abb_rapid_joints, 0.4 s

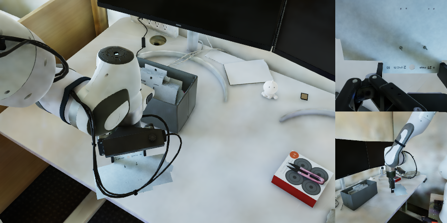R joints -35 -6 32 -153 9 148 -47, 415 -26 111, 1 2 -100, -60 80 1, 79. Camera -72 -336 915, 62 25 -74, 38 -93 0
MoveAbsJ [-34.6,-6.4,31.8,-153.1,9.4,148.3,-46.6], vmax, fine, tool0;
g_MoveTo 79.1;

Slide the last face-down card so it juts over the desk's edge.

MoveAbsJ [-26.7,-11.8,34.0,-155.4,12.9,145.5,-61.5], vmax, fine, tool0;
g_MoveTo 67.3;
